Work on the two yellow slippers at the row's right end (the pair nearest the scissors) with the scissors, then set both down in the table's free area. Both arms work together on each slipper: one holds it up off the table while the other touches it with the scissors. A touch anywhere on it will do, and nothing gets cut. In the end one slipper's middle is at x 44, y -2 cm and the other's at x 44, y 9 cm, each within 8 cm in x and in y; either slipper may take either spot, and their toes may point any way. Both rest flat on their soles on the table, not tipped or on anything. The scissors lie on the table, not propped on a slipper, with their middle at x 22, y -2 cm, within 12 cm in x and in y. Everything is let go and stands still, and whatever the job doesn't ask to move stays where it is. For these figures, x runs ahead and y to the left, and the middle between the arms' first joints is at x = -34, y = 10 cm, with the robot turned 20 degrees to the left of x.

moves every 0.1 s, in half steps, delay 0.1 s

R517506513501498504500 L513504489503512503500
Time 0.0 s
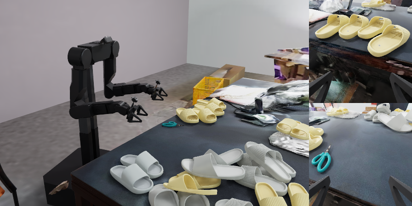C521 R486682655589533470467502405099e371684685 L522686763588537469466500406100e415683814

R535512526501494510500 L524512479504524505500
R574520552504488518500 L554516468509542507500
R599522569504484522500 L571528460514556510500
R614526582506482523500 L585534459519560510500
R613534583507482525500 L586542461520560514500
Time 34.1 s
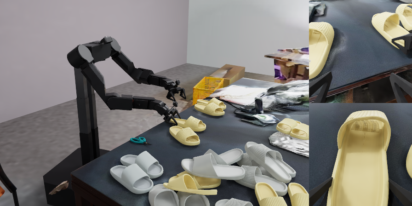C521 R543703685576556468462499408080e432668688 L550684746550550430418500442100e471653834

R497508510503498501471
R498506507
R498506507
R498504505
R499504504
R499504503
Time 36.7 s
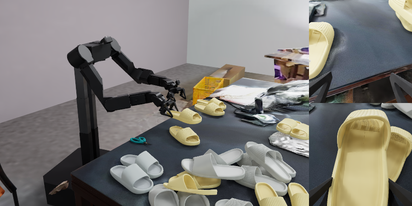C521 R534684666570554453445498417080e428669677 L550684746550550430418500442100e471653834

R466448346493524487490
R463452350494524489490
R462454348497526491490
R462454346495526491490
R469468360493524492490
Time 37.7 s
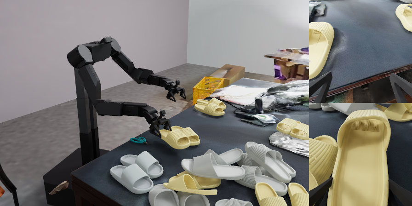C521 R518698616554553435423499436080e420667661 L550684746550550430418500442100e471653834

R508538493
R512516492
R508508493502500499521
R503502497503500501521
R501500496503502501518
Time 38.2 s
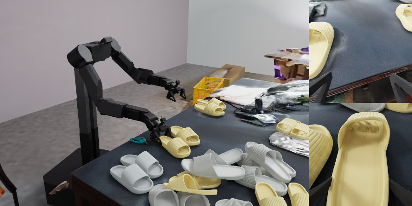C521 R520705616554554436424500435097e422667662 L550684746550550430418500442100e471653834

R503486490
R503486490
R503486490
R503486490
R502488493
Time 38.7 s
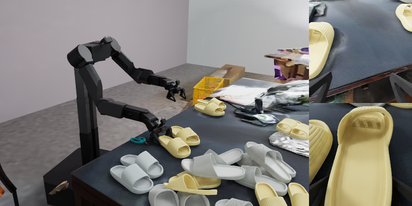C521 R520705616554554436424500435099e422667663 L550684746550550430418500442100e471653834

R500492494
R495478504
R490464512
R485430535496496495500
R475416554494496496500
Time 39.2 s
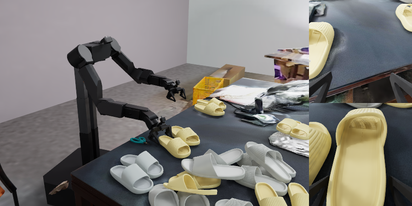C521 R517701618551557435422499438099e420668663 L550684746550550430418500442100e471653834

R474408563493494492500
R477406566495492491500
R482422551495494491500
R488442536495494491500e481512507
R493468522496496495500
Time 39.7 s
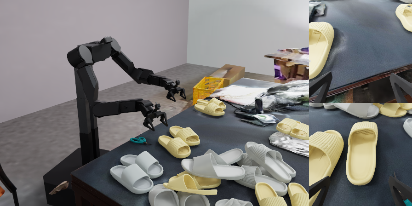C521 R511685629552554434422499437099e413672664 L550684746550550430418500442100e471653834

R497486516
R502494512
R502494512
R502494512
R501496508
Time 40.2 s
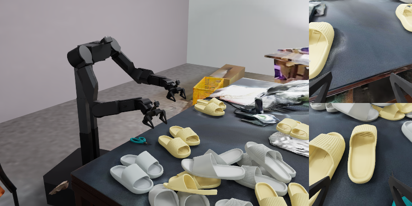C521 R510683630553554435423500437099e412672664 L550684746550550430418500442100e471653834

R499498504
R501498504
hold
hold
hold
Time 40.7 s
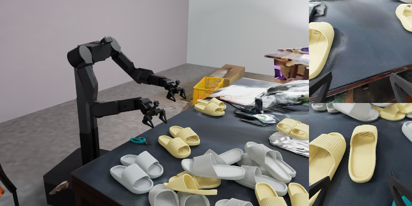C521 R510683630554553435423500437099e412673665 L550684746550550430418500442100e471653834

hold
hold
hold
hold
hold
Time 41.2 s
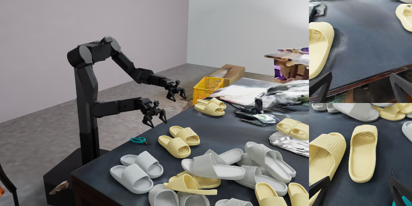C521 R510683630554553435423500437099e412673665 L550684746550550430418500442100e471653834

hold
hold
hold
hold
hold
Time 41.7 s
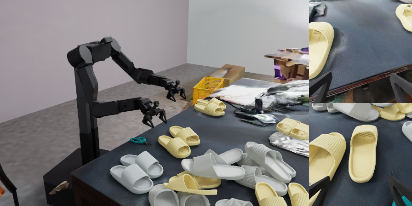C521 R510683630554553435423500437099e412673665 L550684746550550430418500442100e471653834

done
